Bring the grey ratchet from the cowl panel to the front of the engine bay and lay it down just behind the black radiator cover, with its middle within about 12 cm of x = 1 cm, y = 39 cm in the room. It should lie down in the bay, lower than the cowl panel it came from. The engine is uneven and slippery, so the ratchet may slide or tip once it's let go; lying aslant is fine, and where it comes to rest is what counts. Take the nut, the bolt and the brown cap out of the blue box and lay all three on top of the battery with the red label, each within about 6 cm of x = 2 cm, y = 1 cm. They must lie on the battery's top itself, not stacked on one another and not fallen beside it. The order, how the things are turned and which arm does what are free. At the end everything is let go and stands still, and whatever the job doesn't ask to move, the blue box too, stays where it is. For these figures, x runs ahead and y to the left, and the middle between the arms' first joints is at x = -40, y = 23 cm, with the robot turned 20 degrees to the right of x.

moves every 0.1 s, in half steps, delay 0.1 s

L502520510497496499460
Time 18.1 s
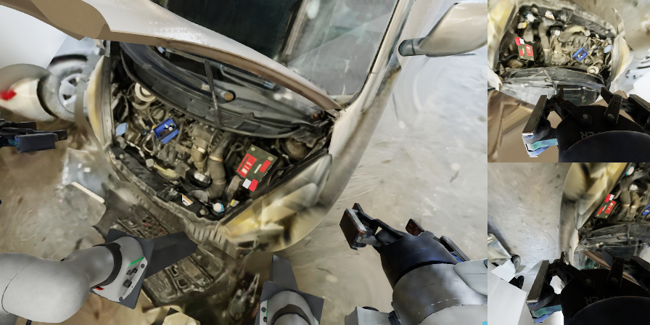C576 R546610248511588547404497529087e493570107 L373611295515588545404502528088e347568148

L505538519494492500460
L509570539489484500460
L513596555485478499460
L516626573481470501469
L516646584477466501479
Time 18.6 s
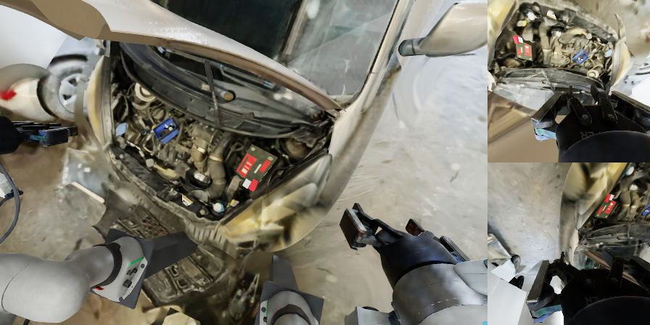C576 R546610248511588547404497529087e493570107 L375620299512590541402504521043e349562154

L517658592472462500489
L518664596472462500500
L520664602471460498500
L522660605471460498500
L525658608471460496500
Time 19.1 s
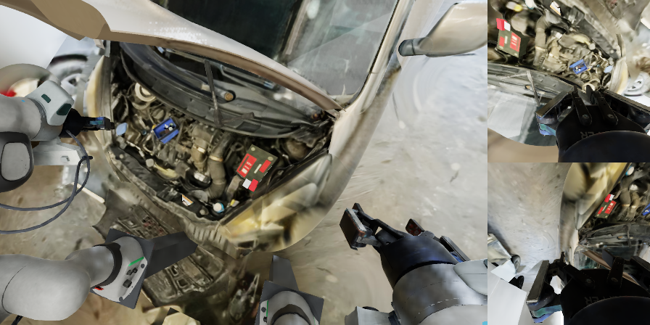C576 R546610248511588547404497529087e493570107 L378650312504596528400505498027e358545185

L526660610471462496500
L525660613473462498500
L525662613473462498500
L517664609474462499500
L511666605475462501500
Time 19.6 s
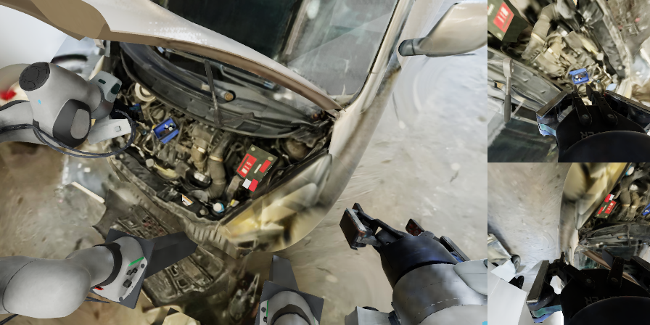C576 R546610248511588547404497529087e493570107 L382679327501599510404504472027e365545228

L498664595482472503500
L488660584488482502500
L474648570494490502500
L467638558
L463622549
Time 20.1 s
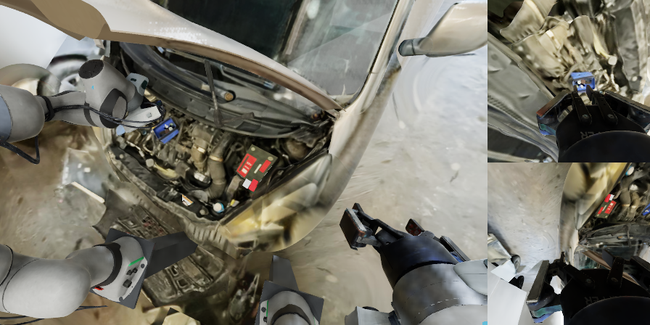C576 R546610248511588547404497529087e493570107 L382710340501600499409501458027e368561260

L463612542
L467598536
L468588534
L473576530503506503500
L476568527503506503500
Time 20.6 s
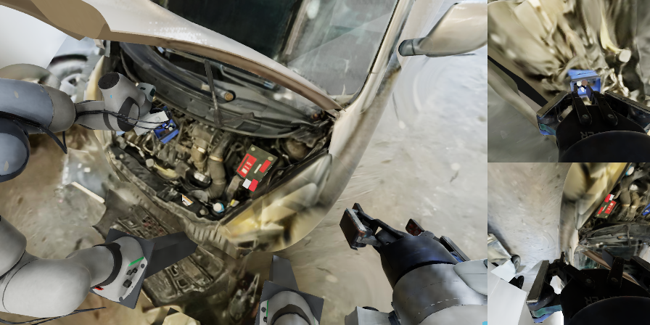C576 R546610248511588547404497529087e493570107 L377731345501600498411500455027e368576273

L481556522503506503500
L484548519503506503500
L485534517503506501500
L486524514503506501500
L488512513
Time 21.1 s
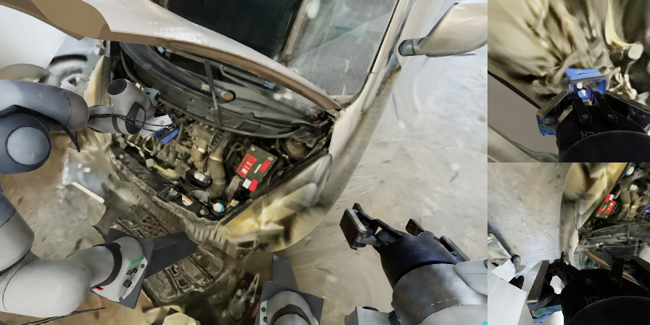C576 R546610248511588547404497529087e493570107 L375740346501600499411500455027e367584278

L490504513
L492498512
L491496510
L492498507
L493498505
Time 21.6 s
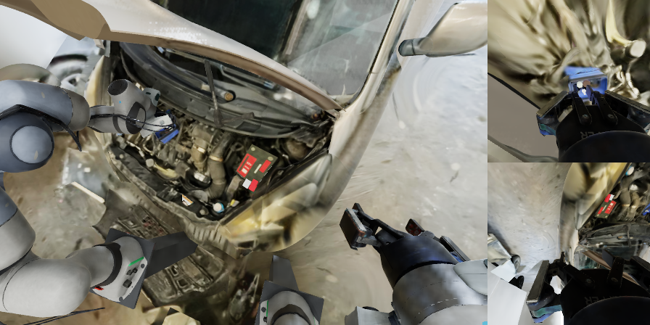C576 R546610248511588547404497529087e493570107 L375742347501600499410500456027e367586279

L495498504
L495498504
L495498504
L495498504
L495500504
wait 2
